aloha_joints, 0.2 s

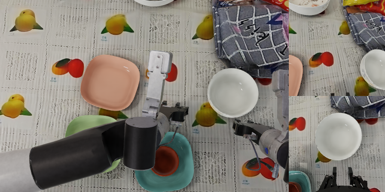R joints 32 80 -57 -126 120 23 -46, 366 -247 95, 45 16 -88, -4 -98 -20, 25. L joints -44 16 72 -101 -105 20 73, 407 -73 86, 50 -27 -82, -17 -96 21, 25. Camera 172 -17 981, 28 1 -96, 3 -100 0
[-0.767, 0.274, 1.255, -1.755, -1.841, 0.348, 1.273, 0.36, 0.559, 1.392, -0.994, -2.195, 2.097, 0.400, -0.806, 0.36]

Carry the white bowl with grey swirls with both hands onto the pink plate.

[-0.801, 0.164, 1.274, -1.651, -1.813, 0.337, 1.279, 0.36, 0.563, 1.377, -0.986, -2.155, 2.097, 0.366, -0.835, 0.37]
